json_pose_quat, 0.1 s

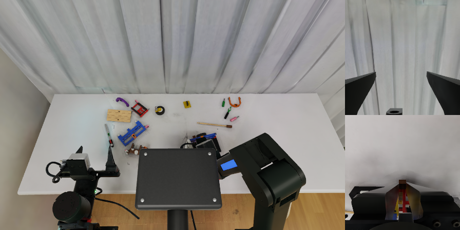R 303 -112 15, 39 11 -91, -28 96 -1, 13. L 246 254 273, 100 3 -7, -3 100 0, 84. Camera 21 13 852, 52 1 -85, 2 -100 0
{"right": {"position": [0.303, -0.112, 0.015], "rotation": [0.206, -0.141, 0.968, 0.026], "gripper": 0.013}, "left": {"position": [0.246, 0.254, 0.273], "rotation": [0.681, -0.011, 0.732, 0.010], "gripper": 0.084}}

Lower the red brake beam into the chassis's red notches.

{"right": {"position": [0.304, -0.111, 0.011], "rotation": [0.205, -0.141, 0.968, 0.027], "gripper": 0.000}}
